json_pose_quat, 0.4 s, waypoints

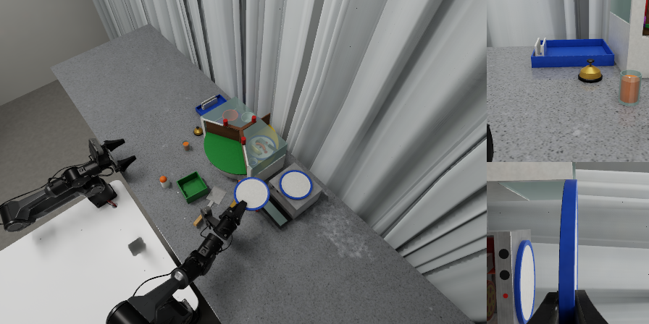R 364 -207 167, 97 25 -1, 1 -1 100, 6. L 177 312 93, 100 -5 -6, -5 -100 0, 100. Camera 111 -516 1065, 34 41 -84, 77 -64 0
{"right": {"position": [0.364, -0.207, 0.167], "rotation": [0.427, 0.437, 0.561, 0.559], "gripper": 0.006}, "left": {"position": [0.177, 0.312, 0.093], "rotation": [0.017, 0.726, -0.018, 0.687], "gripper": 0.100}}

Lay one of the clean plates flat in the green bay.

{"right": {"position": [0.338, -0.127, 0.154], "rotation": [0.354, 0.384, 0.620, 0.586], "gripper": 0.000}}
